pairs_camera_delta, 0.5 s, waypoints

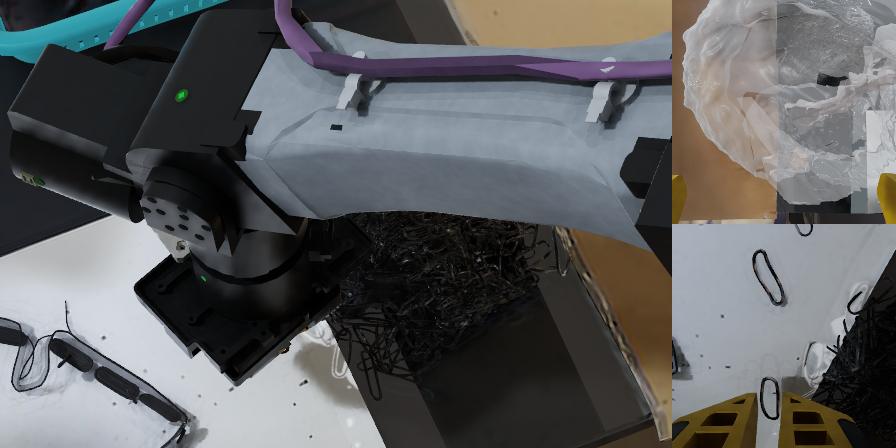R -37 54 893, 2 40 92, 74 -62 25, 8. L -453 63 603, -19 -9 98, 92 -36 15, 93. Camera 889, 0 -39 -92

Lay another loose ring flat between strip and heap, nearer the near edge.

R: position x=+4 y=+14 z=-15 rotation rx=-0.1 ry=-10.6 rz=-23.0 grip=-5 | L: position x=+0 y=+0 z=+0
